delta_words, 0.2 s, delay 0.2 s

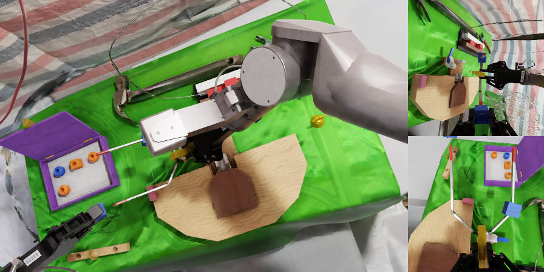R -157 576 66, -63 72 -27, -40 0 92, 11. L -285 491 -42, 61 51 61, 41 -86 30, 20. Camera 713, -22 96 15, 98 22 0

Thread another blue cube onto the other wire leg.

R right 0 tipaway 0 close 11 L right 6 down 3 away 3 tipaway 0 close 20
